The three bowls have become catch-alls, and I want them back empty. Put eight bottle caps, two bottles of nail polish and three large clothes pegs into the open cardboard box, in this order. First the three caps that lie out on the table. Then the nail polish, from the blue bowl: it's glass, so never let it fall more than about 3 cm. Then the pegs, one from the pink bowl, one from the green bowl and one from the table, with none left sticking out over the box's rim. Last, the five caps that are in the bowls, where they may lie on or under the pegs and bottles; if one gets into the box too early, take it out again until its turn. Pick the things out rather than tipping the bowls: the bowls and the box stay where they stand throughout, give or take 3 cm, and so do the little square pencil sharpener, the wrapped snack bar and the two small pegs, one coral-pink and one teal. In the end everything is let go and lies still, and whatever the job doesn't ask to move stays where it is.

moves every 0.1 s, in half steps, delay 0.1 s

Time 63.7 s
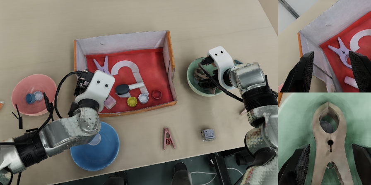C566 R553660331472589536589509545041e563606274 L469632322504538593581552475045e433601255

R498498502500498498460 L403512442469534543500e453456405
R498500500500498498468 L398510453471534545500e467468406
R498502500500498498468 L395504469475534548500
R498500500500498498468 L387496480477534550500
R500482500 L378504494473528549500
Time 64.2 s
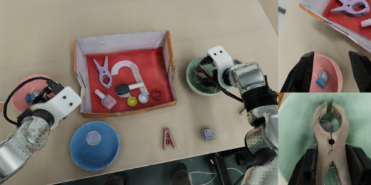C566 R553660332473589537588508546033e563605273 L448633312511559580551566444045e425591239

R500460498 L369510499469522551500
R499438494 L379526508457506544500
R497428488 L384538510450492539500
R493442487 L418552512445480525500
R489458489 L435554509448470515500
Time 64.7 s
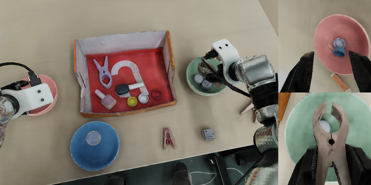C566 R554650331475590537589506546032e565601273 L429639314498580559526558422045e426591241

R490478495 L457546506457468506500
R494486497 L464536502466468501500
R494492501 L470522497476476500500
R494494501 L478514498484482498500
R496494502 L484506496492488497500
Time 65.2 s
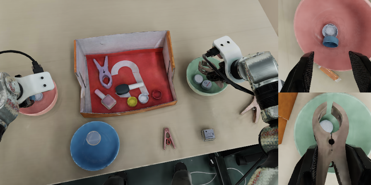C566 R554647329475590536588506546032e566599272 L423647315487593533536536414045e432595255

R496494502 L490504499496490498500
R496494502 L492502499498492498500
R498496502 L496502500
L494500499
L494498499
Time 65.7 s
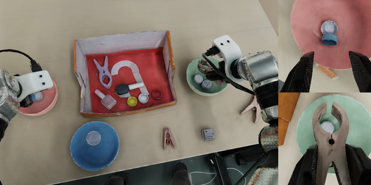C566 R553646330474589536588507546032e566599272 L422648315486594530538533414045e433595257

L494498499
hold
hold
hold
hold
